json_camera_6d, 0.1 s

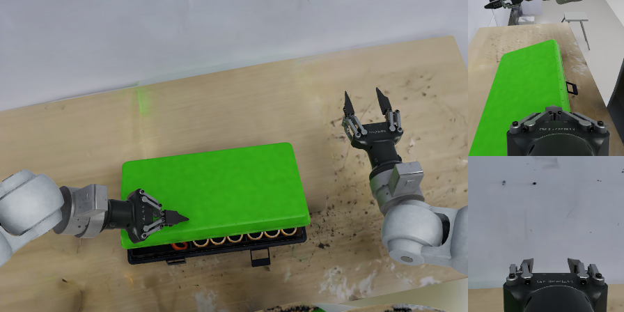R 248 -121 962, -13 -85 52, 99 -12 4, 59. L -92 119 934, 74 14 66, 11 94 -32, 0. Camera 1118, 0 -33 -94
{"right": {"position": [0.248, -0.121, 0.962], "rotation": [-0.027, -0.518, -0.855, 0.991, -0.123, 0.044], "gripper": 0.059}, "left": {"position": [-0.092, 0.119, 0.934], "rotation": [0.667, -0.307, -0.678, 0.106, 0.941, -0.322], "gripper": 0.000}}

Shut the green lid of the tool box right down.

{"right": {"position": [0.248, -0.121, 0.962], "rotation": [-0.027, -0.518, -0.855, 0.991, -0.123, 0.043], "gripper": 0.060}, "left": {"position": [-0.090, 0.146, 0.954], "rotation": [0.663, -0.320, -0.677, 0.113, 0.937, -0.332], "gripper": 0.000}}
